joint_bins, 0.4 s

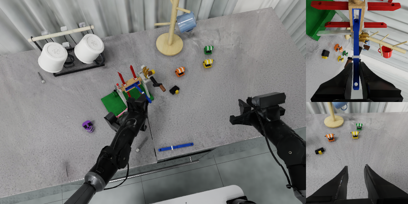R joints -19 62 -50 29 29 -32, 327 -338 178, 82 1 -57, 1 -100 -1, 27. L joints -43 100 -62 -25 -23 -91, 419 -23 143, 83 -52 -22, 34 16 93, 9. Camera 141 -2 759, 39 -7 -92, -20 -98 -1

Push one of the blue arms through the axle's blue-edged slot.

128 128 128 128 128 128 70 134 133 126 143 127 115 0
